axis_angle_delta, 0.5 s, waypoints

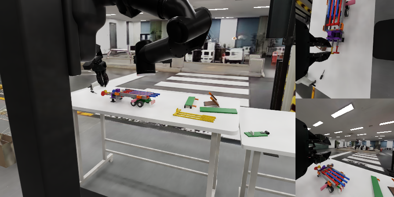R 351 -152 310, 90 43 -7, -5 -6 -100, 26. L 461 192 118, 29 -4 -96, -4 100 -6, 19. Camera -728 -628 412, 89 37 -27, 39 -92 0

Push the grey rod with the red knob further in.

right position: -0.1 0.0 0.0; rotation: -0.30 -0.87 -0.39 0.3; gripper: 2.7
left position: -0.4 1.5 -2.4; rotation: 0.39 -0.35 -0.85 8.3; gripper: 2.0
